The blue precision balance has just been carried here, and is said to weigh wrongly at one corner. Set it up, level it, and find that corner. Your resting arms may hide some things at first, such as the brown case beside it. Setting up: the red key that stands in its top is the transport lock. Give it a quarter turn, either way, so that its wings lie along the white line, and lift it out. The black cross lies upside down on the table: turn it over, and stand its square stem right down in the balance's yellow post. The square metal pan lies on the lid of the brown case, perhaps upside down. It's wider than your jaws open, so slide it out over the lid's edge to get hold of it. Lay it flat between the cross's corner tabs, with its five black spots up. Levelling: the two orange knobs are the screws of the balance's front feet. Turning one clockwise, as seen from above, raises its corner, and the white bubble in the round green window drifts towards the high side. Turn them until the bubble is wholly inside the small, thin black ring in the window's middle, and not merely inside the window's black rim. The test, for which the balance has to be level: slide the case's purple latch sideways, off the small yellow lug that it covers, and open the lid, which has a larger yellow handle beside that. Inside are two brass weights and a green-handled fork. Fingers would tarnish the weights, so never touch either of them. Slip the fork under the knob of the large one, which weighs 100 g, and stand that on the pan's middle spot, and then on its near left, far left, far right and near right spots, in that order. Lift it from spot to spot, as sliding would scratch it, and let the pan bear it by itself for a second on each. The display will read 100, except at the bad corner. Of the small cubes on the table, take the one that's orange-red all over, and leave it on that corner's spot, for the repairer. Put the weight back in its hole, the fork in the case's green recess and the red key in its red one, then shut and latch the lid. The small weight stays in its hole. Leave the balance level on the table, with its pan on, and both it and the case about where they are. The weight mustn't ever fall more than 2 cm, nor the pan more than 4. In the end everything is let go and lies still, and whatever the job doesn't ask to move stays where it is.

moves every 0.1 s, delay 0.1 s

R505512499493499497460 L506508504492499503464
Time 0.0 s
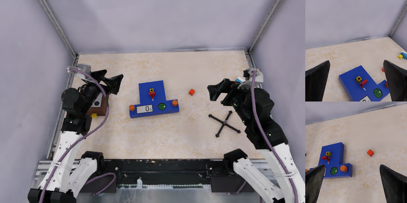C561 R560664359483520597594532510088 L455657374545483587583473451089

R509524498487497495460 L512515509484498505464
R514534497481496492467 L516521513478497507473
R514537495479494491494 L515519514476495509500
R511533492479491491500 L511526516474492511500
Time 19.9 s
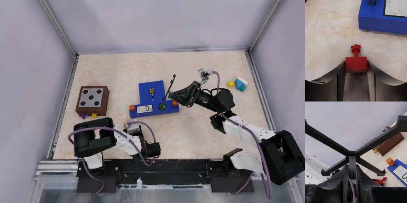C561 R511671355412478541518565574010 L465741345473529592596498529034

R498479492508497506492 L494496502508502504490
R499481493508497505492 L494496502507502504490
R500483493508498505492 L495496502507502503490
R501485494507498504492 L496495502506502503490
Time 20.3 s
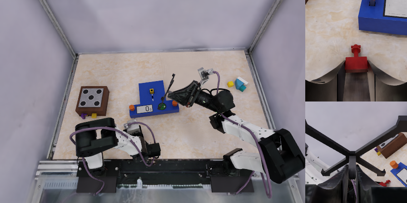C561 R510669355412475540515564575010 L465741345473527592596498529034

R501487494506498503492 L496495502506502503490
R501488494506499503492 L496495502506502502490
R501489495505499502492 L496495502505502502490
R501491496504499502492 L498495502504501501490
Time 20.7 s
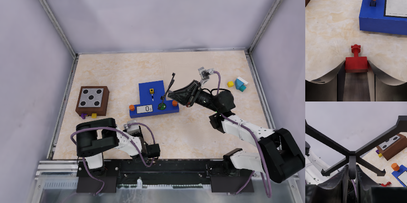C561 R510667354412472538514562577010 L464741345473525593596499528034

R500494497503499501492 L500496502503501500490
R500496498 L502496501
R500498499 L502498501
hold
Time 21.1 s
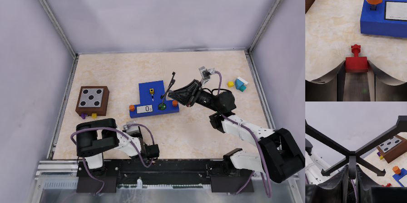C561 R510665353412470536512560579010 L464740345474522594596499527034

hold
hold
hold
hold
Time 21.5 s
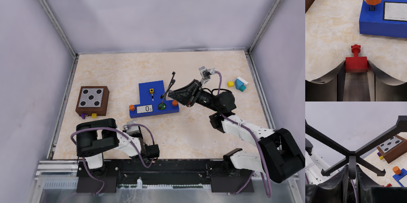C561 R510665353412469536512559580010 L464740346475521594596498526034

hold
hold
hold
L500500499500500500518
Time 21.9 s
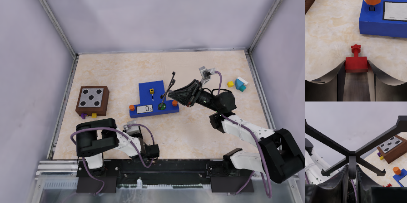C561 R510665353412469536512559580010 L464740346475521594596499526034

L499500499500500500518
L499501499500500500517
hold
hold
